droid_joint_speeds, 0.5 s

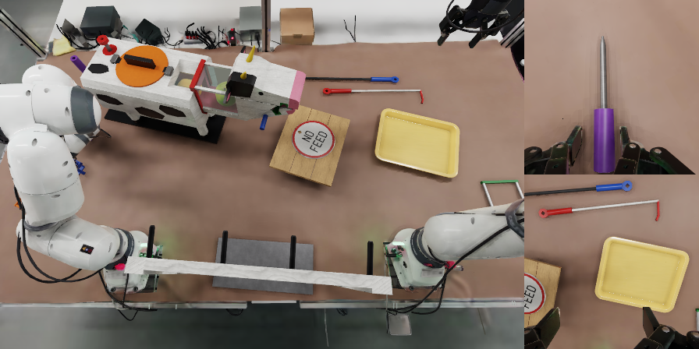R joints -2 -2 -2 -95 3 89 1, 533 -544 446, -8 5 -100, -7 -100 -4, 84. L joints -20 36 38 -133 -50 177 -5, 488 824 22, 17 32 -93, 90 -44 2, 41. Camera -85 10 1040, 35 2 -94, 0 -100 -2

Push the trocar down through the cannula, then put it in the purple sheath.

[0.00, 0.00, 0.00, 0.00, 0.00, 0.00, 0.00, 0.00, -0.01, 0.00, 0.01, 0.00, -0.01, 0.00, 0.01, 0.52]
